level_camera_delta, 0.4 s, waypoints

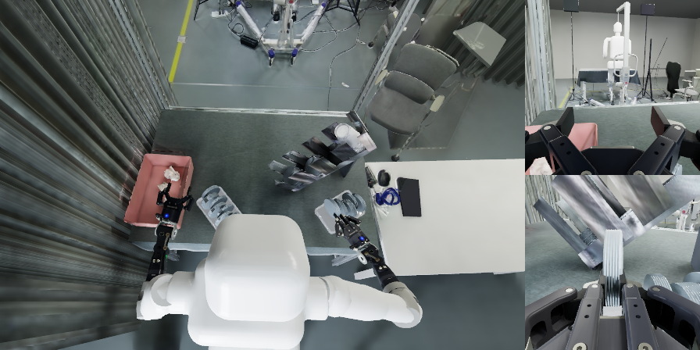R 357 1105 349, -49 16 86, 87 4 49, 15. L -339 1013 453, 20 -13 97, 98 -1 -20, 89. Camera 1223, 1 90 44, 100 -2 0

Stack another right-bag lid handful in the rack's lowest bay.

R376450513488515551485 L500500500500500500499
